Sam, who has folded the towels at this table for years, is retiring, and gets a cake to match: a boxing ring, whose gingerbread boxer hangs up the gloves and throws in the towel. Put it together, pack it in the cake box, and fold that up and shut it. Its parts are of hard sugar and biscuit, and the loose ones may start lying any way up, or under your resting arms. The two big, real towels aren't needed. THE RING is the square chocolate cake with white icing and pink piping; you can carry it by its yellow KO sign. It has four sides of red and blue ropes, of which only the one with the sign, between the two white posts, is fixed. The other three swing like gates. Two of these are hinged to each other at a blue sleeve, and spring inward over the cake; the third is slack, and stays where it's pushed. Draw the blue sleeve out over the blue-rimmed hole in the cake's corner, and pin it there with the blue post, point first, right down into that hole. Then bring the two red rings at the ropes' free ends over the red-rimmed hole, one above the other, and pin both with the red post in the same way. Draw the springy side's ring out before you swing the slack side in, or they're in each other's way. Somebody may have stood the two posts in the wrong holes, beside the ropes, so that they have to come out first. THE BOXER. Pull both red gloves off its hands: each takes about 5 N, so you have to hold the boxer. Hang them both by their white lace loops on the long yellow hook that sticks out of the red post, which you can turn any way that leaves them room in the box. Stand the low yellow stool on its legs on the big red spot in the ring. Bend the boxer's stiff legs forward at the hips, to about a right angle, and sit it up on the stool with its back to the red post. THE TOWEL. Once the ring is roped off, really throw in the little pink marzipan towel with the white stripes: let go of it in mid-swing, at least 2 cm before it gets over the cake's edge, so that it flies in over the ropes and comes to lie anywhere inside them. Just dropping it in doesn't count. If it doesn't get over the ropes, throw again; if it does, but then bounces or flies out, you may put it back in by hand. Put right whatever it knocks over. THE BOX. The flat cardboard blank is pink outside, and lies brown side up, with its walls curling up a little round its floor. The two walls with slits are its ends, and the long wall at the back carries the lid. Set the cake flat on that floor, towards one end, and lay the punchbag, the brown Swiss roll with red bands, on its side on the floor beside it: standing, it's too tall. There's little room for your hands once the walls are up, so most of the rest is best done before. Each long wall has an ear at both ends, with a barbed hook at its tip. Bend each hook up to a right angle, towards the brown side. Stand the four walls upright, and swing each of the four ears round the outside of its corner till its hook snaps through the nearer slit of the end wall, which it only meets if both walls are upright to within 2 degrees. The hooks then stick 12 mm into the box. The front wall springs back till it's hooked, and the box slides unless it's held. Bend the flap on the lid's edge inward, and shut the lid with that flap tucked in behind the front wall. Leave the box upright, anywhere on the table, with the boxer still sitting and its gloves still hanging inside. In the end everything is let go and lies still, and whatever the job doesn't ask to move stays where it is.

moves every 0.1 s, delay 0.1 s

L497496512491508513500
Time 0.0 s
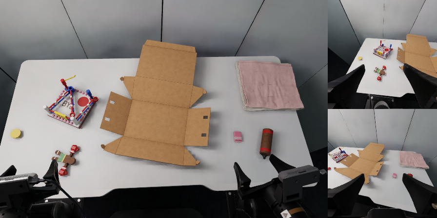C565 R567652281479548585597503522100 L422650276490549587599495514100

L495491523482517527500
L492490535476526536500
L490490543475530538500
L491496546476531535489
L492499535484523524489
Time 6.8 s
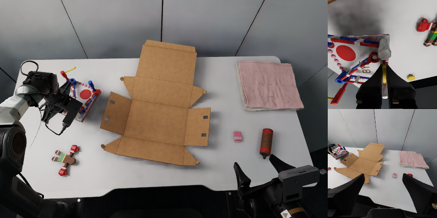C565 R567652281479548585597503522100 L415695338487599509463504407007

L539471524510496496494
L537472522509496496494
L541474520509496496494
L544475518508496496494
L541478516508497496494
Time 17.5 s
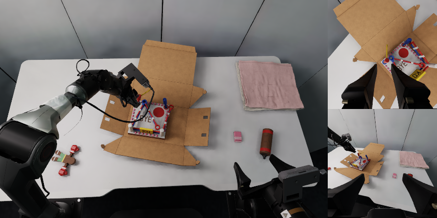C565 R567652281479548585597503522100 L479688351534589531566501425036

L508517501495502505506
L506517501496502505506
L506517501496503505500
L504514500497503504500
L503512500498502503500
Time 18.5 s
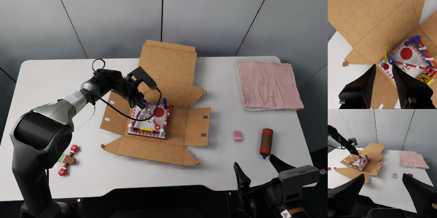C565 R567652281479548585597503522100 L482697352529592524565500424042

L503506503
L502504502
L502503502
L502503502
L502503502
L502502502
L501502501
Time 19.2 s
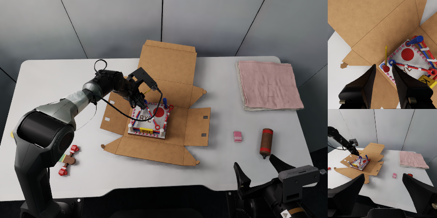C565 R567652281479548585597503522100 L483698352529592525565500424042

hold
hold
hold
hold
R495485516494495498500 L500500500500500500464
R491470532488489496500 L500500500500500500464
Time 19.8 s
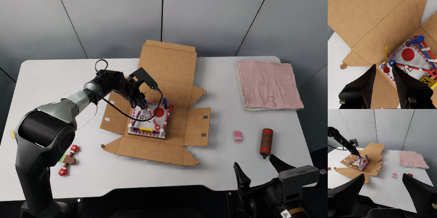C565 R567652282479550584597503523100 L483698353529592525564500423027

R484464549487485494494 L500500500500500500478
R480467558488484493494 L500500500500500500493
R476480562490486492487 L500500500500500500493
R471488563490486493490 L500500500500500500493
R469496561492488493487
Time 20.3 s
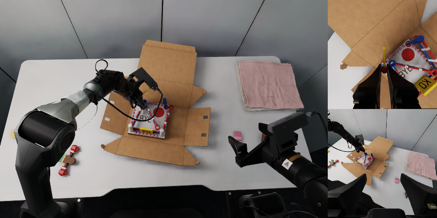C565 R558642303468568565590501544085 L483698353529592525564500423013

R468501560493489493491
R464510556494488493488 L501492500
R463516554494488493492 L502485501
R461524550494488493489 L502476501
R460529548494489493492 L502468501
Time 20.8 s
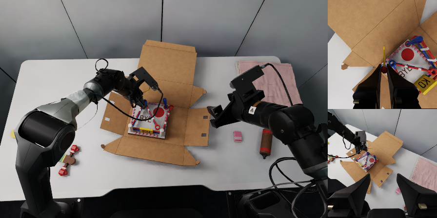C565 R542648325466580549582500557066 L483697353529593524563501422013

R459534543495489493489 L489460496501498495490
R459536540495489493493 L477456491502496492490
R459541535495489493491 L456459484505492487490
R459544532496489494493 L440465480507488485490
R460547527496490494491 L433473476511484485490
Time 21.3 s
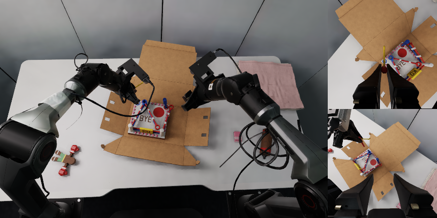C565 R525666340467588535573500569049 L473681349537588531568497427013

R461549524496490494494 L432476476513481487490
R461551520497490494491 L432483472514479491490
R462553517497490494494 L432488470514477494490
R475535512499493496500 L454493479510484496490
R488516508500496498500 L477496490505491498490
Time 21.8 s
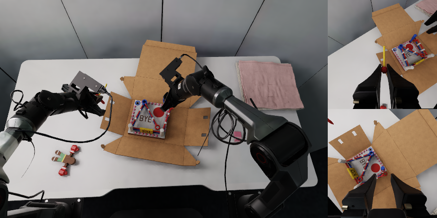C565 R510688345471593524563500577038 L446674337535575556584501447013

R496501506 L493497497502496498490
R498496506 L497499497
R499498504 L498500497
R500499503 L498500497
R500500503 L498500498
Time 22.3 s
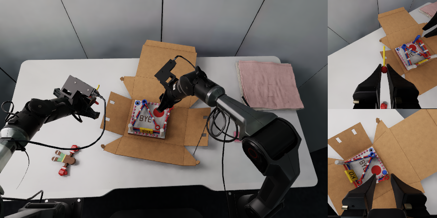C565 R509688346471592524562499578038 L445674337535574558586501448013

L498500498
L499500499
hold
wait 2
R501508502
R501516503499500501500
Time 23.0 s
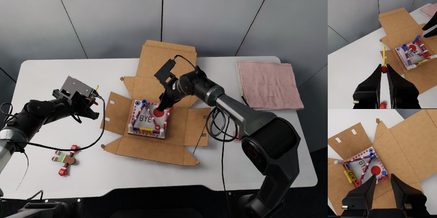C565 R509688347471592525562498579038 L445674337534574558586500449013

R501515503
R501517501498501501504
R500517499
R500517499
R501514498
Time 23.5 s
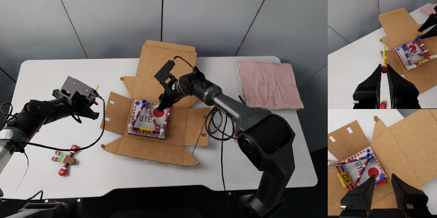C565 R508694349470592525561498579041 L445674337534574558586500449013

R501512497
R501511497
R500512497
R500513497
R500513497
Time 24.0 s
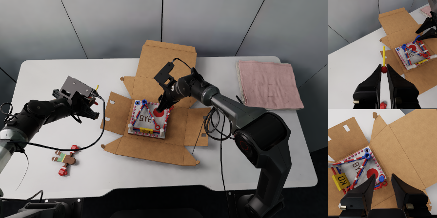C565 R508697350470592525561498579041 L445674337534574558586500449013

R500510496
R501507495
R501505495
R501504495
R501504495
R501504495
R501503496
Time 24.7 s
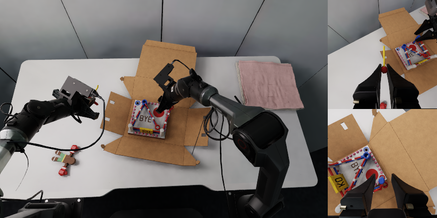C565 R508699350470592524562499579041 L445674337534574558586500449013

R500502498
hold
hold
hold
R500500500500500500464
R500500500500500500464
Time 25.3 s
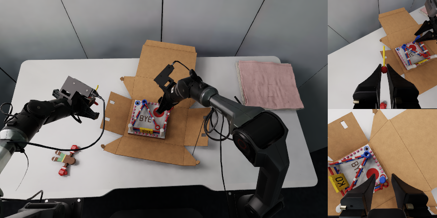C565 R508699349470592524562500579027 L445674337534574558586500449013

R500500500500500500479
R500500500500500500493
R500500500500500500493
R500500500500500500493
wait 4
R500494500
R499488500
R499480501
R498473501
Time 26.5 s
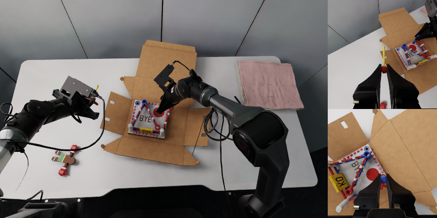C565 R508699349470593523562500579014 L445674337534574558586500449013

R496465501
R494460502501501501490
R481464504504505502490
R469471504506507503490
R464478503506508504490
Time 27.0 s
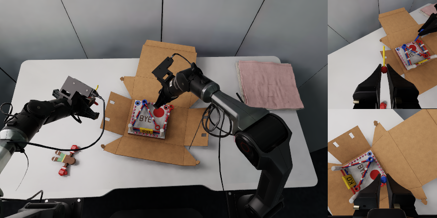C565 R503688350470592526565500576014 L445674337534574558586500449013

R474484503504506503490
R479488504504505503490
R480490504504504503490
R480489504504504503490
R480489504504504504490
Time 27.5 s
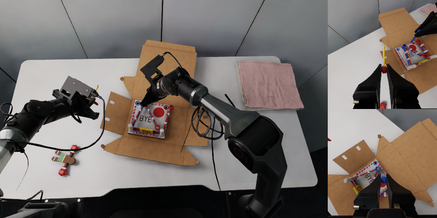C565 R494685350469590531571500571014 L445674337534574558586500449013

R483490503504503503490
R486490504504503503490
R488491504503502502490
R488490504503502502490
R488490503503502502490
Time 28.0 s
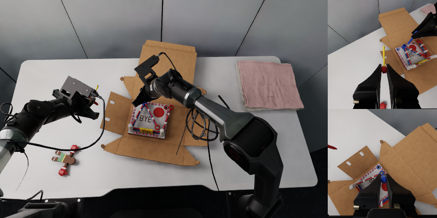C565 R489684350468588534574501568014 L445674337534574558586500449013

R489491502503502502490
R492492502503501502490
R494493503
R496493504
R496494503
